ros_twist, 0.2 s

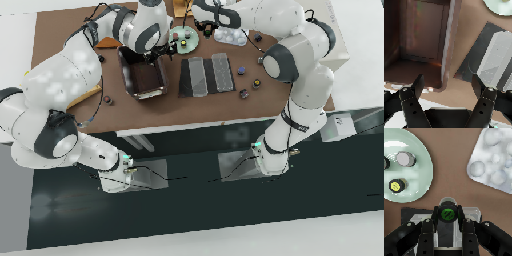R 573 -142 126, -1 0 -100, 2 -100 0, 34. L 369 91 212, 2 3 -100, 32 -95 -2, 77. Camera -209 7 1086, 28 -2 -96, -10 -99 -1

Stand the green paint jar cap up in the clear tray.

right_twist: {linear: {x: -0.086, y: 0.062, z: 0.002}, angular: {x: 0.00, y: 0.00, z: 0.00}}
right_gripper: {position: 0.000}
left_twist: {linear: {x: -0.015, y: 0.099, z: 0.028}, angular: {x: -0.02, y: 0.00, z: 0.13}}
left_gripper: {position: 0.077}
